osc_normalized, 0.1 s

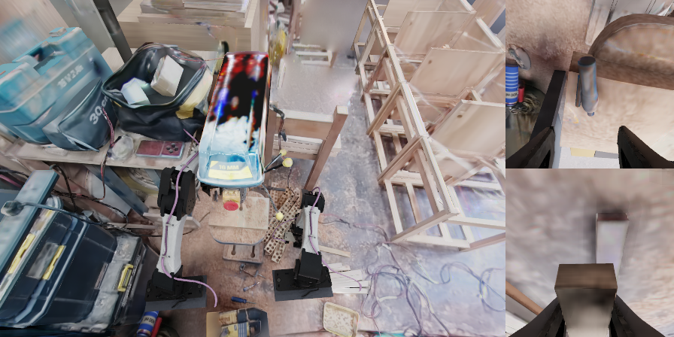R 234 -349 66, -8 -27 -96, 95 -30 1, 27. L 364 94 511, -29 2 -96, 8 -100 -4, 42. Camera -108 -44 1403, 55 -3 -83, -7 -100 0

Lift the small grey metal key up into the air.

[0.019, -0.008, -0.018, 0.000, -0.004, -0.006, 1.00, -0.004, 0.001, -0.020, 0.005, 0.004, -0.007, 0.07]
